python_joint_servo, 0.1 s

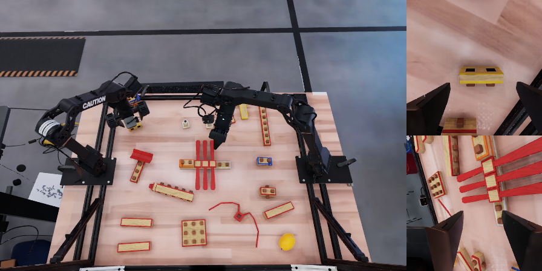R joints -24 124 108 -76 -40 -7, 68 -42 140, -60 23 -77, 73 -23 -64, 43. L joints 58 89 55 -56 0 124, 213 333 66, 0 0 -100, -41 91 0, 79. Camera -301 15 1024, 42 0 -91, -1 -100 0
right.servo_j([-0.421, 2.171, 1.894, -1.335, -0.697, -0.121])
right.gripper.move(0.043)
left.servo_j([1.021, 1.552, 0.952, -0.980, 0.003, 2.163])
left.gripper.move(0.079)

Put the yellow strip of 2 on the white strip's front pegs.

right.gripper.move(0.044)
left.servo_j([1.022, 1.576, 0.919, -0.923, 0.003, 2.173])
